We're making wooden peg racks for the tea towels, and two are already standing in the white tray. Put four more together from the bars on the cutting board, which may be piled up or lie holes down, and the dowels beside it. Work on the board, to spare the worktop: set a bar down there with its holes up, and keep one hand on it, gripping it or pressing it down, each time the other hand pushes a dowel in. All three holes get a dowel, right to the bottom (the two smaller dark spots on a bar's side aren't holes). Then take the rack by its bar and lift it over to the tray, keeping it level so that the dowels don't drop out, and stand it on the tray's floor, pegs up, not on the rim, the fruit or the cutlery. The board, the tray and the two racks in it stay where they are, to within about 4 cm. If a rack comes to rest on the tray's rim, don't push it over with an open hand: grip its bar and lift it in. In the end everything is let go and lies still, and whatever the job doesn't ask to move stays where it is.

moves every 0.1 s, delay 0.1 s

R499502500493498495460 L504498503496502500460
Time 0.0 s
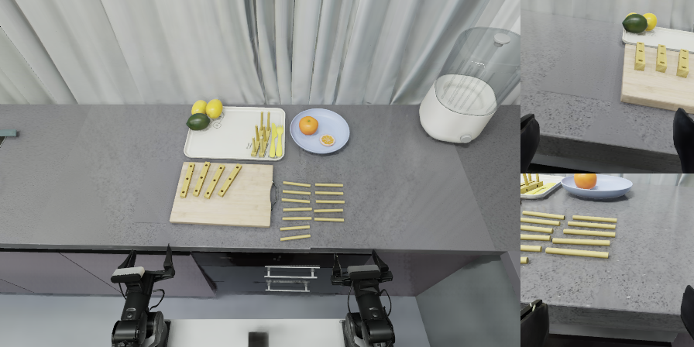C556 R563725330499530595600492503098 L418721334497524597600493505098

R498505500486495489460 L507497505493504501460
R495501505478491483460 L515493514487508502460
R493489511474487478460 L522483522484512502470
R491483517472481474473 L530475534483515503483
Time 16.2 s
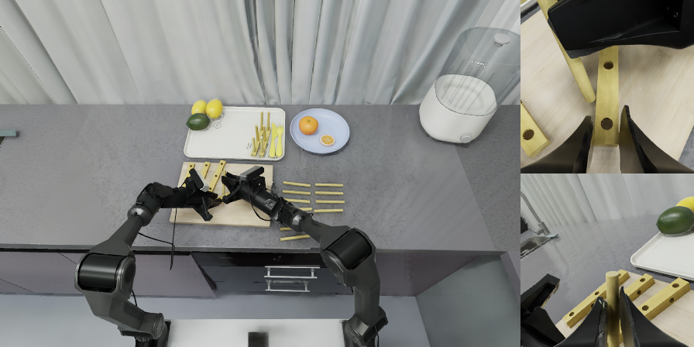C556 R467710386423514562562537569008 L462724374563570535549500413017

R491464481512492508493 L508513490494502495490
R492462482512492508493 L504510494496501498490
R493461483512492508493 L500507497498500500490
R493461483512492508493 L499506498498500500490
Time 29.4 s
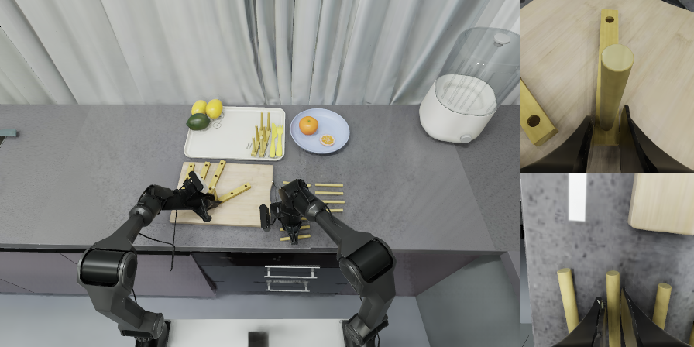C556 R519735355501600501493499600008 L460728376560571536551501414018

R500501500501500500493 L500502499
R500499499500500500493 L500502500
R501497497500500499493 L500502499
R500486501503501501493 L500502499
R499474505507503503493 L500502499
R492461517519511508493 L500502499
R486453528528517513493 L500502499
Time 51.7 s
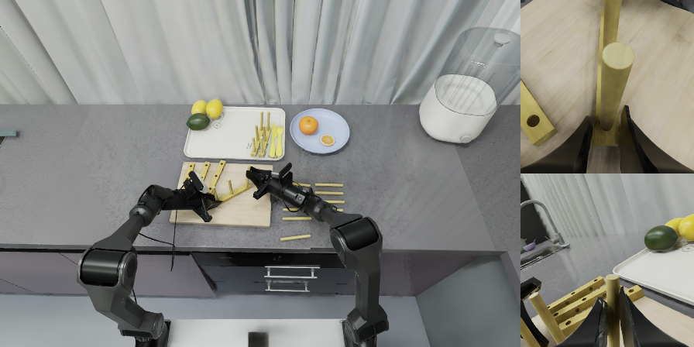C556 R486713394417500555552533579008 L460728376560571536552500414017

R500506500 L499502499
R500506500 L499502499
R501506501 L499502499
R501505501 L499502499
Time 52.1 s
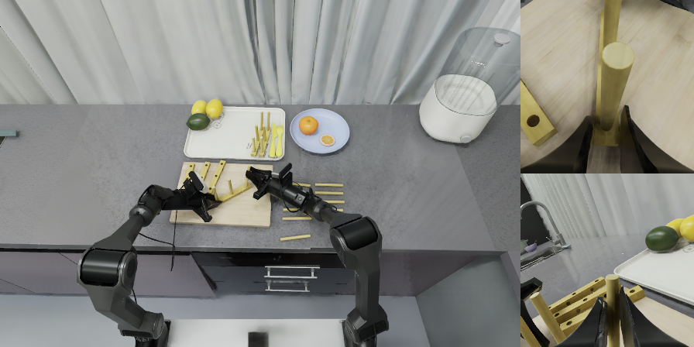C556 R486713394416500555552533579008 L460728376560571536552500414017

R502505503 L499502499
R503505504 L499502499
R504505506 L499502499
R505504508 L499502499
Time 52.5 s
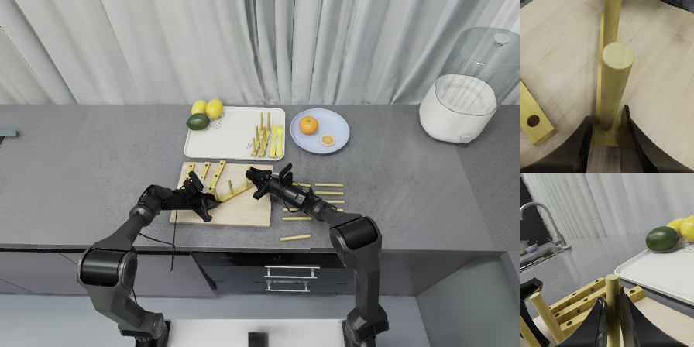C556 R486713394416499555551533579008 L460728376560571536552500414017

R506504508 L499502499
R505504507 L499502499
R504504505501501497493 L499502499
R504504504502502497493 L499502499
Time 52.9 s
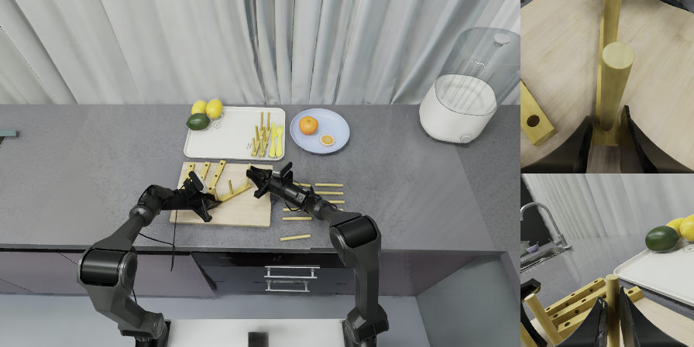C556 R486713395416499554551534579008 L460728376560571536552500414017

R503503503504502496493 L499502499
R502503502505501495493 L499502499
R502503502506502494493 L499502499
R501502501506502494493 L499502499
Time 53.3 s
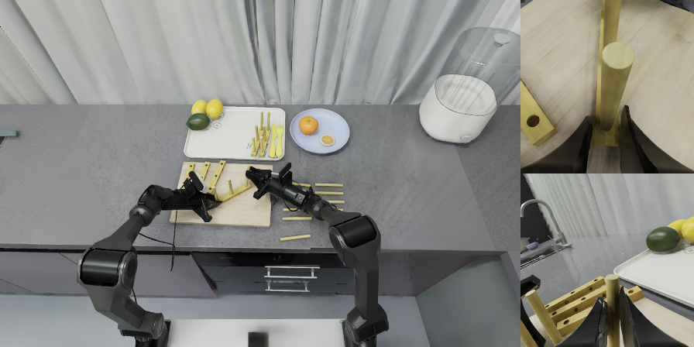C556 R486713395416499554551530581008 L460728376560571536552500414017

R500502500507502494493 L499502499
R500502500507502493493 L499502499
R499503499508502493493 L499502499
R499503498508502493493 L499502499
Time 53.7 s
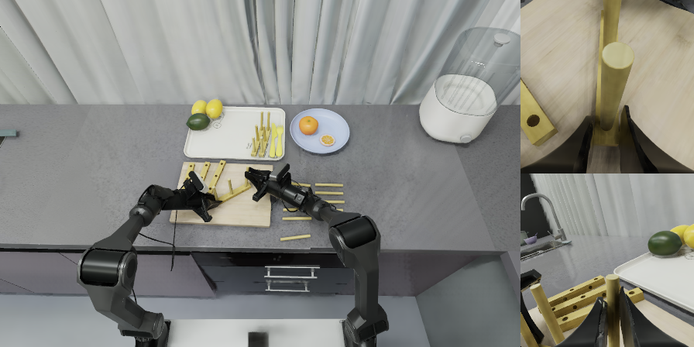C556 R485713394415499553552523583008 L460728376560571536552500414017

R498504497508502493493 L499502499
R498504497508502493493 L500502499
R498504496508502493493 L500502499
R498505496508501493493 L499502499
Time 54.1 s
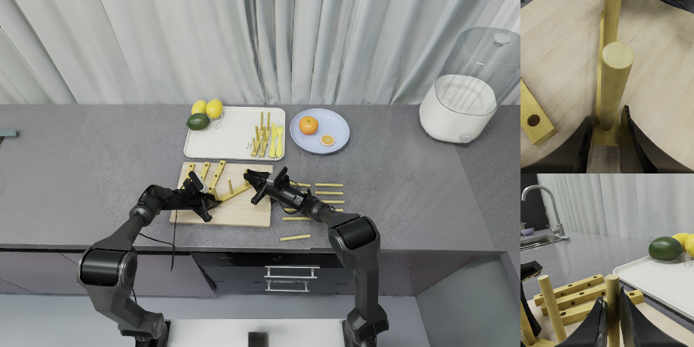C556 R484713392415499553553510584008 L460728376560571537552500415017

R498505496507501493493 L500502499
R497505495506501494493 L499502499
R498504497504501495493 L499502499
R500502499501501497493 L500502499
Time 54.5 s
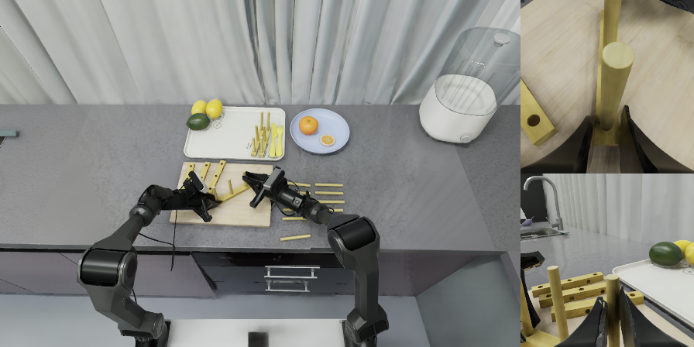C556 R483714391415499553553500585008 L460728376560571537552500415017

R501502500 L500502499
R501503500 L500502499
R501503500 L500502499
R500502500 L499502499
R501503500
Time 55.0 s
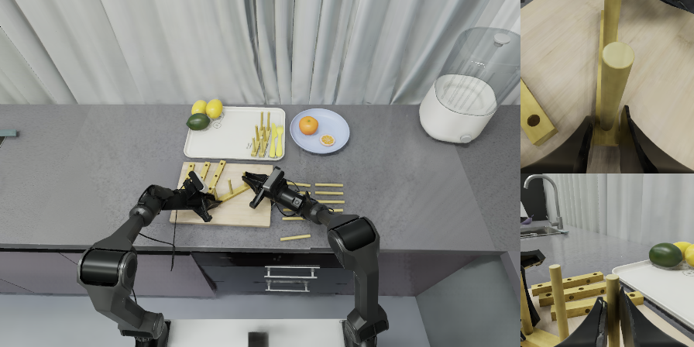C556 R483714391415499553553500585008 L460728376560571537552500415017

R501502500 L500502499
R501502500
R500502500 L499502499
R500502500
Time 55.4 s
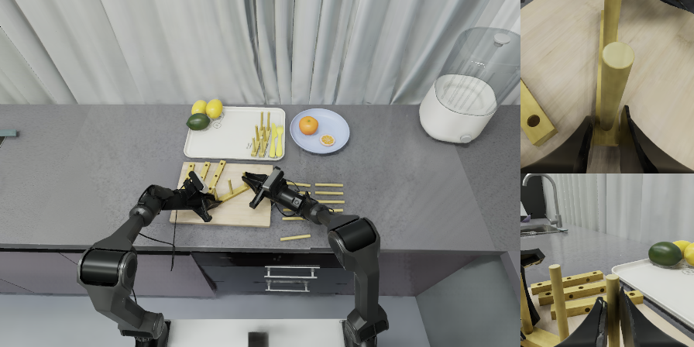C556 R483714391415500553553500585008 L460728376560571537552500414017

L500502499
L500502499
L500502499
L499502499
R500501500500500499527 L499502499
R500501500500500499527
R500498499500499500519 L500502499
R498488497503498503500
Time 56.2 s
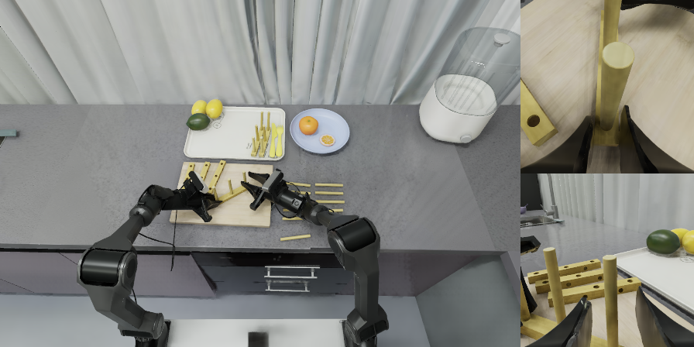C556 R484718391416505554555501584033 L460728376560571537552500414017

R503482493504497503500
R508479489503497503500 L499502499
R521479490504502498500 L499502499
R532481493505507494500 L500502499
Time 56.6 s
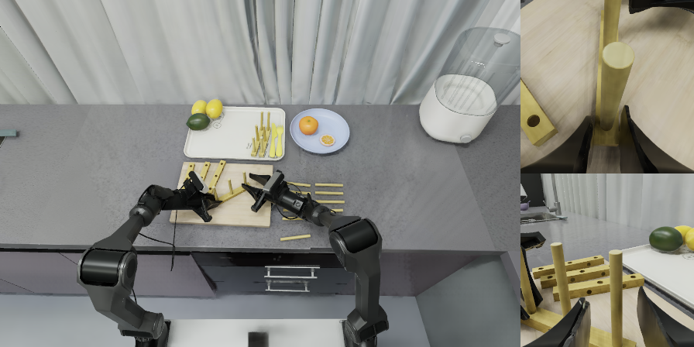C556 R485717389416506553553500585034 L460728376560571537552500414017

R539490497507515481489 L500501498
R541499500509520470489 L499500498
R539505496508520461495 L499498498
R537507492506519457500 L499495498
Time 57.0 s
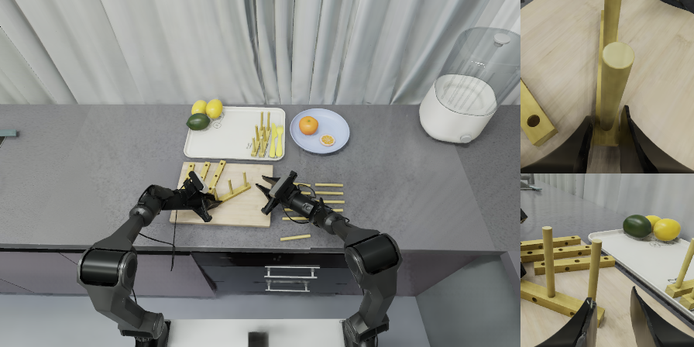C556 R497715386428522566563480575024 L460728376560571537552500414017

R533509485501513455500 L500492498
R531512481497508454500 L500489498
R529511484492505459500 L499487499
R519506488493500469500 L499487500
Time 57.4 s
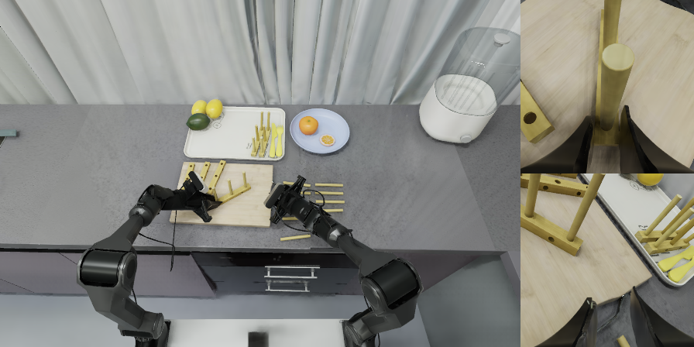C556 R508719380457552574555450567024 L460728375560572535552498415017

R517507484488495468500 L500485502
R516510479480491467500 L500482504503501501490
R519511477475488464500 L500480504503501501490
R519513478469484467500 L500478505504500501490
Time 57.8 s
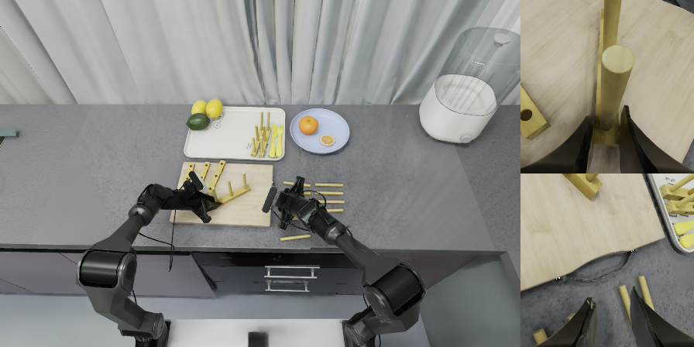C556 R515720373478578558530449580024 L460727374560574532550497414017

R520517478465482470500 L500477507505500500490
R520518486465482477500 L500477508506499499490
R520516494466483482500 L500478508507499499490
R517512502476489489500 L500478510507499499490
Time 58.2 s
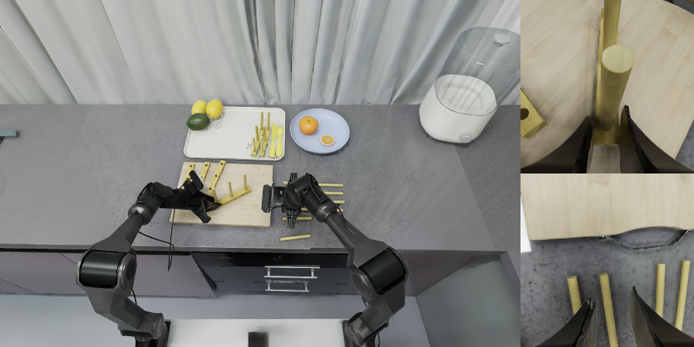C556 R518722369490596528506473596024 L460727373559575530549496413017

R514509506484494493500 L500478510507498499490
R511506502491498495500 L500478510507498499490
R509505498494499496500 L500478510507498499490
R508504494495499496500 L500481509506498499490
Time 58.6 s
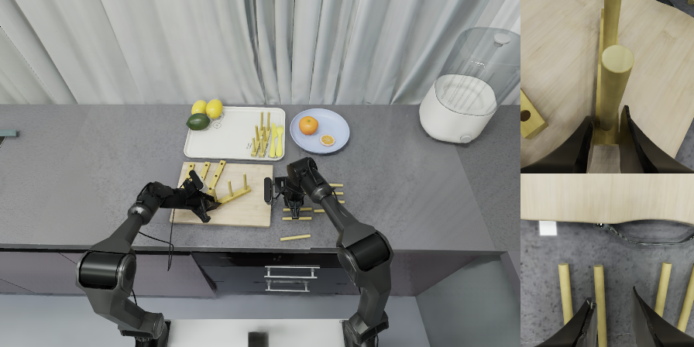C556 R520724373493599515499485599024 L460725374560574532549498413017

R508504493495499496500 L500488507504499499490
R508504493495499496500 L499494504
R509504493495499496500 L499497503
R508503495496499496500 L499498502
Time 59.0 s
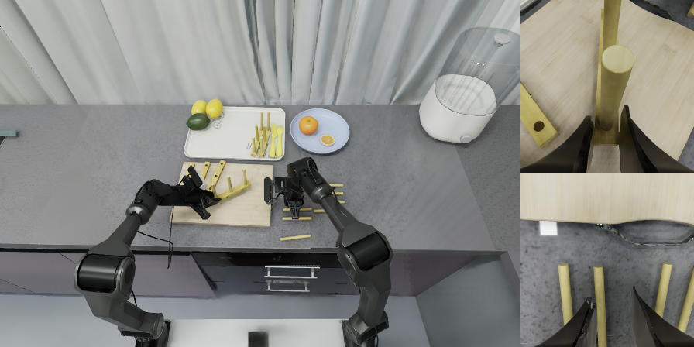C556 R520725372494599513498487599024 L460722375560572534549500413017

R506502497497499497500 L499499502
R503501498
R502500500
hold
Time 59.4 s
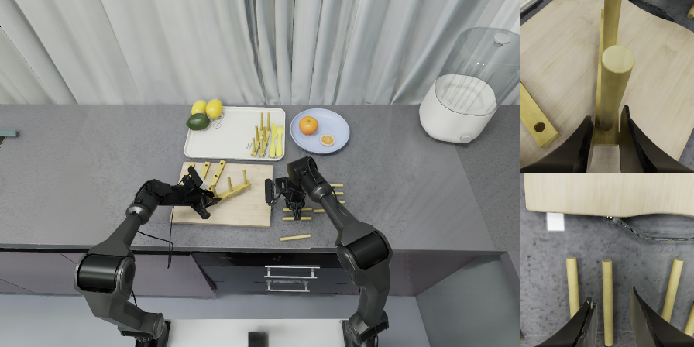C556 R521725372495599510498489599024 L460722375560572535550500413017

hold
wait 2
L500498500500499501490
L499496501
L496490509500495501490
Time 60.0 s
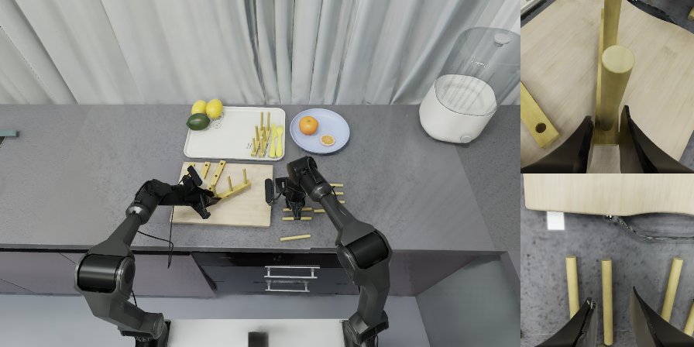C556 R521725372496599510497489599024 L460721375560572535550500414017

L493486516500491502490
L491484525502483502490
L492484532504478502490
L495485534505476502490
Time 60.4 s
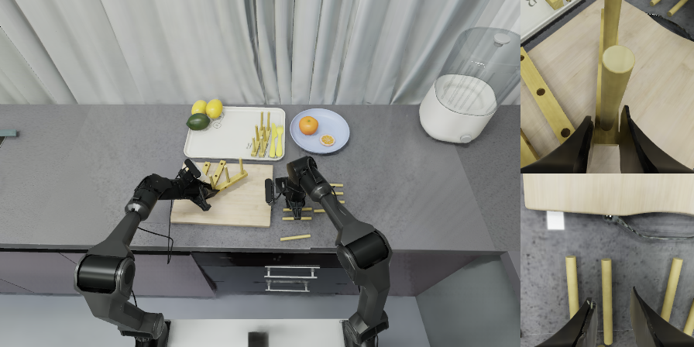C556 R521725372496599511497489599024 L459716382553572544563502422017

L497485535506476502490
L500486533507477501490
L501487533508478501490
L504486533509481501490
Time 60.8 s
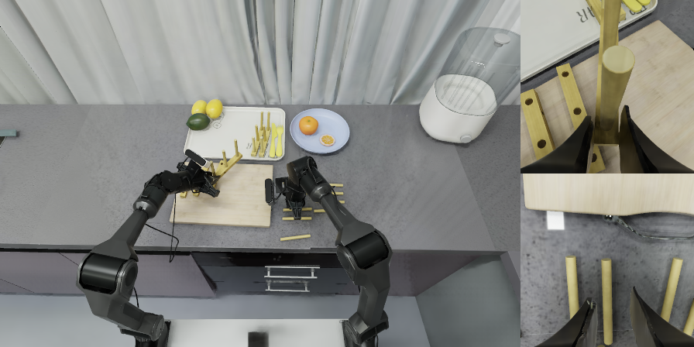C556 R521725372496599511497489599024 L460713390542571557578504437017

L506484533510483500490
L507482533510486500490
L508480533511487500490
L511479536511488500490
